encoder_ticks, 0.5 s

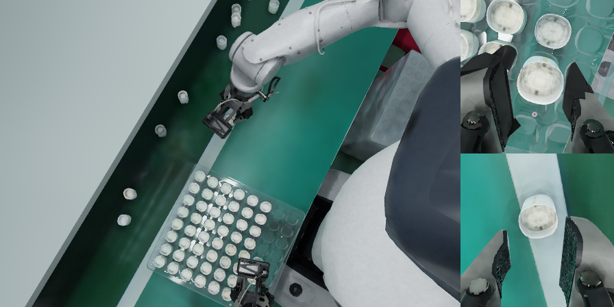R joints -21 -42 4 -96 -31 -25 54, 397 -139 67, 7 33 -94, 98 -21 0, 34. L joints 124 6 -68 -139 55 1 -17, 144 206 91, 17 -47 -87, -94 -34 0, 29. Camera 266 103 1011, 9 -16 -98, -88 -48 0
1808,1573,2094,956,1701,1760,2665,34,3456,2117,1273,472,2671,2059,1851,29

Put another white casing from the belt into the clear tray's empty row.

1798,1560,2089,978,1686,1759,2648,43,3466,2044,1263,499,2716,2017,1823,0
